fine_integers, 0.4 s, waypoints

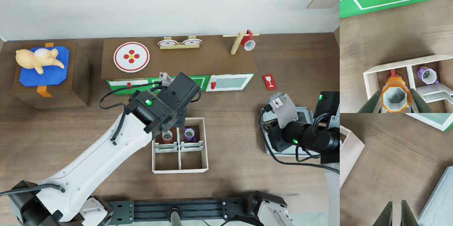R 229 -256 231, 45 23 -86, 45 -89 0, 5. L 288 24 211, 39 -8 -92, -18 -98 2, 24. Camera 68 28 791, 35 -1 -94, -3 -100 0
22928,-25579,23071,-28393,-6728,-7674,497,28807,2355,21090,30172,-2619,6175,2362

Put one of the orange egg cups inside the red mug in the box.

22935,-25583,23053,-28406,-6723,-7649,468,25128,3016,16880,30887,1430,6108,2050
